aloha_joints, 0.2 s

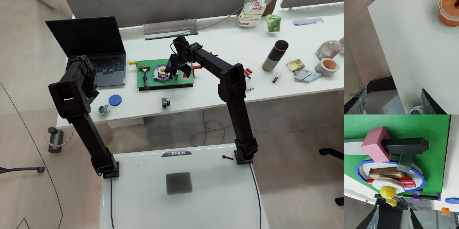R joints 26 130 115 -41 -17 142, 490 5 101, 32 51 -80, -92 39 -12, 34. L joints 7 115 92 -81 -28 -62, 311 428 81, -30 41 -86, 84 -31 -44, 68. Camera -198 31 886, 46 -3 -89, -10 -100 -2
[0.122, 2.014, 1.604, -1.411, -0.496, -1.089, 0.76, 0.454, 2.276, 2.008, -0.708, -0.303, 2.477, 0.39]

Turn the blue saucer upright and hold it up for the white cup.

[0.122, 2.014, 1.604, -1.411, -0.496, -1.089, 0.77, 0.468, 2.206, 1.934, -0.627, -0.315, 2.302, 0.39]
